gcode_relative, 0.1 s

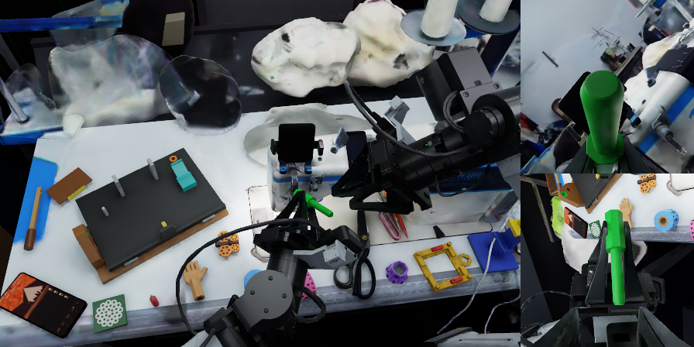R 199 -52 334, 11 71 -69, -16 -67 -72, 38. L 235 0 266, 92 -38 13, -16 -64 -75, 17. Camera -95 109 820, 58 -7 -81, -13 -99 0

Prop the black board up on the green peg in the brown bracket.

T1 G91 G1 X0.0 Y0.0 Z0.0 A0.0 B0.0 C0.0 S37.6
T2 G91 G1 X0.0 Y0.0 Z0.0 A-0.1 B0.0 C0.1 S0.4
